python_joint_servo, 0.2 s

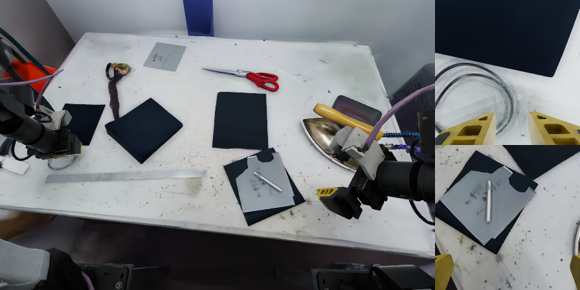R joints 4 53 45 -54 -25 -44, 211 -225 152, 40 46 -80, 80 -59 6, 94. L joints 23 103 64 -43 2 10, 314 436 27, 14 2 -99, 22 -98 1, 25. Camera 53 -2 555, 48 3 -88, 2 -100 -2
right.servo_j([0.073, 0.921, 0.778, -0.934, -0.441, -0.770])
right.gripper.move(0.094)
left.servo_j([0.395, 1.792, 1.116, -0.758, 0.038, 0.174])
left.gripper.move(0.025)

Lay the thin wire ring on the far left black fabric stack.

left.servo_j([0.397, 1.811, 1.091, -0.705, 0.039, 0.177])
